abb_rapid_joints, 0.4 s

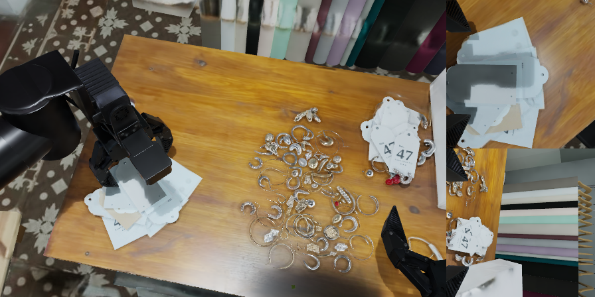R joints 45 -10 -6 -146 -10 21 5, 378 -228 155, 95 13 -27, 14 -99 0, 103. L joints -50 55 -59 -96 -21 -11 -87, 419 260 40, -8 -4 -100, -70 72 3, 103. Camera 150 65 786, 41 5 -91, 12 -99 0
T_ROB_R: MoveAbsJ [44.6,-9.6,-5.9,-146.1,-9.7,20.6,4.6], vmax, fine, tool0;
T_ROB_R: g_MoveTo 103.0;
T_ROB_L: MoveAbsJ [-50.2,55.1,-59.2,-95.6,-20.9,-11.2,-86.7], vmax, fine, tool0;
T_ROB_L: g_MoveTo 103.0;

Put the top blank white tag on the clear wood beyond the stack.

T_ROB_L: MoveAbsJ [-49.9,55.7,-59.5,-96.1,-21.0,-11.3,-86.3], vmax, fine, tool0;
T_ROB_L: g_MoveTo 79.6;
